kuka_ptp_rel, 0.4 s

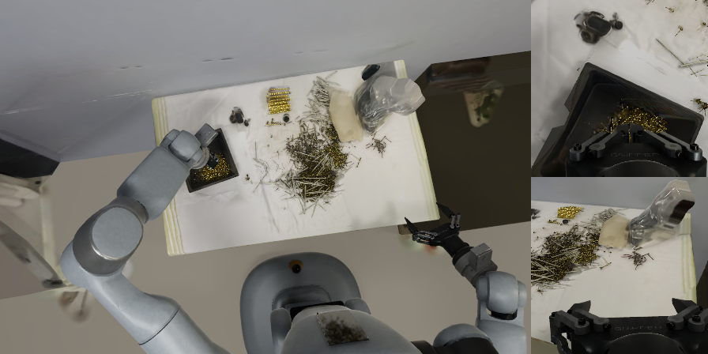R joints -121 72 70 134 19 -33 -38, 290 -342 149, 75 22 -62, 28 -96 -1, 102. L joints -39 -56 124 -79 -95 28 21, 551 245 55, 14 -17 -98, -78 -63 0, 4. Camera 276 117 1230, 16 -2 -99, -14 -99 0

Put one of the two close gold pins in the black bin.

L: PTP_REL {A1 0.75, A2 -2.20, A3 3.40, A4 1.89, A5 0.37, A6 -4.02, A7 2.33}
L: GRIP(0.0)
